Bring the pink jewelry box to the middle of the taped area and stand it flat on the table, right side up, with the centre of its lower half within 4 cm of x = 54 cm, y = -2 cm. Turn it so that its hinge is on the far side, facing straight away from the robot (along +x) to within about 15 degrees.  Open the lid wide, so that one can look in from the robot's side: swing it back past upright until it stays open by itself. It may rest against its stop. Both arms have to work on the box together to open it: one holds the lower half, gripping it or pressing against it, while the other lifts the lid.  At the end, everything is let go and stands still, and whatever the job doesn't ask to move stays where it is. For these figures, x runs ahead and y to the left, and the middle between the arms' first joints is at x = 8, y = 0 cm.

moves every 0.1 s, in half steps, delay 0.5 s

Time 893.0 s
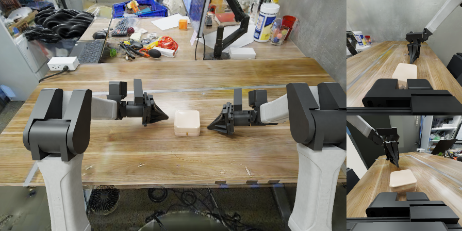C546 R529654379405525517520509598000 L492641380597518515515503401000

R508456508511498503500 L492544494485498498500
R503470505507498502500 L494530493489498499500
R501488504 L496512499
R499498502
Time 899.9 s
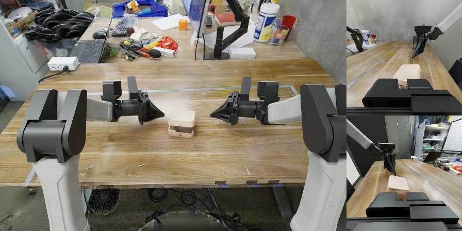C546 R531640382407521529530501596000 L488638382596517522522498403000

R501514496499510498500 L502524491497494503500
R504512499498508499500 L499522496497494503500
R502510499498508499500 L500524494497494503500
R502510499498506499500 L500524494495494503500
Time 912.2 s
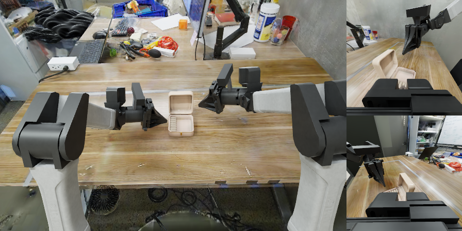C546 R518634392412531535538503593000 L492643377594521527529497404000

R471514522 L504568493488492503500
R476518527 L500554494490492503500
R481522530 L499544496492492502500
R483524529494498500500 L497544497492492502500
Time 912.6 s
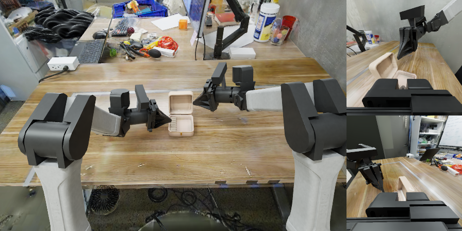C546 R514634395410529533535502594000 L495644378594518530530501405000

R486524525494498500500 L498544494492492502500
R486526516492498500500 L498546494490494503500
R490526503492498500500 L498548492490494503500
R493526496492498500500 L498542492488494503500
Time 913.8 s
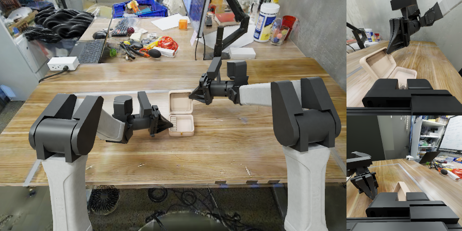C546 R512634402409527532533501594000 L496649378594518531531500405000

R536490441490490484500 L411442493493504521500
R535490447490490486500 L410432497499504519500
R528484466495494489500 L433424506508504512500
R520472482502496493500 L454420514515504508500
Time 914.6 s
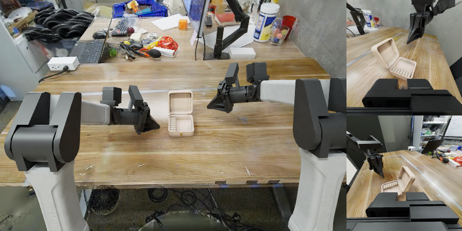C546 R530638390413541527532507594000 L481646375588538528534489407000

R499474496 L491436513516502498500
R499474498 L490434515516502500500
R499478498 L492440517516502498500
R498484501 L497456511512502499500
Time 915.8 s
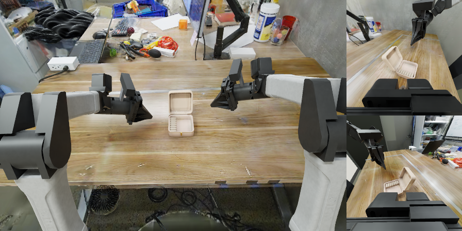C546 R531633389413541527531504595000 L478636377588538530533498406000

L501510498
L501510498
L501510498
R511500495498506499540 L490506492496494501540
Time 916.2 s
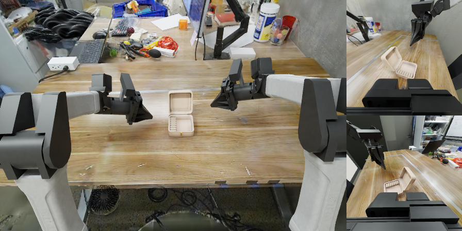C546 R531633389413541526531504595000 L478636377588537529532497405000

R524496489495512495540 L476502488495488503540
R551484474494522491540 L450484474492476508540
R576474459491532488540 L425460468495468512540
R591468446487538489527 L410434466500462515528
R593468444487540489517 L405428463500460516517
R570484454485532492500 L426446470500468515500
R550498462486524495500 L445468473497476511500
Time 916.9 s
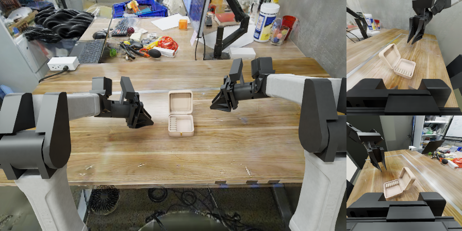C546 R533631389414542529533503594046 L476640373587539529535491407047

R526516474485516498500 L468490482494484508500
R512530476483512498500 L481504484491490506500
R507532479484510500500 L487504489493492506500
R505528482485508500500 L488500493495492505500
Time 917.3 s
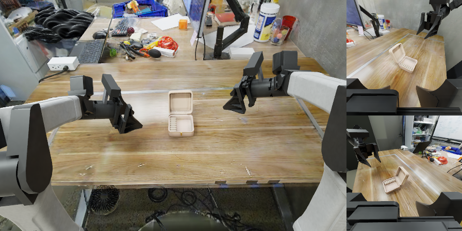C546 R547621383422545543548499588074 L464628369579541545550497414075

R506526484487508499500 L488498495495492505500
R506524484489506499500 L488498495495492505500
R505520486490506501500 L490496494497494505500
R504510493494504500500 L493494496
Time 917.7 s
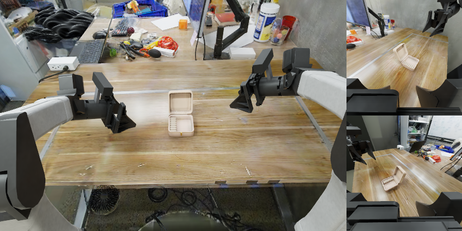C546 R549620382424547546552500586074 L461627367577543547553497415075

R503502497 L496496499
hold
hold
hold
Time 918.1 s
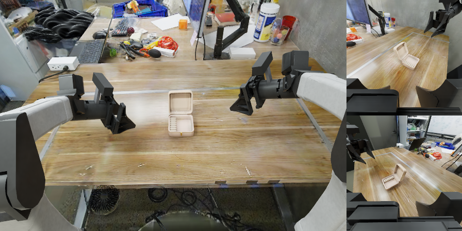C546 R549622380425548545553503585074 L461628367576545547555496416075

hold
hold
hold
hold
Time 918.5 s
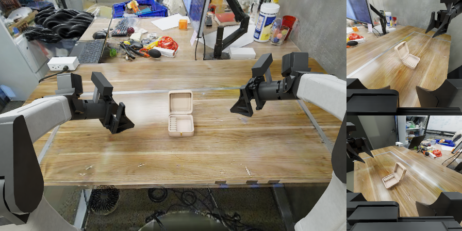C546 R550623379426549545554504584074 L460627367574546549556497417075

hold
hold
hold
hold
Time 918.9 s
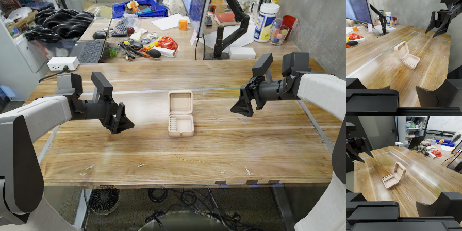C546 R550623379426549545554504584074 L460627367574546549556497417075

hold
hold
hold
hold
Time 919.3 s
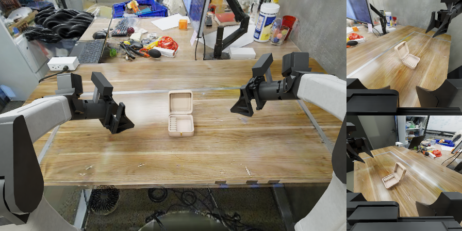C546 R550623379426549545554504584074 L460627367574546549556497417075

done
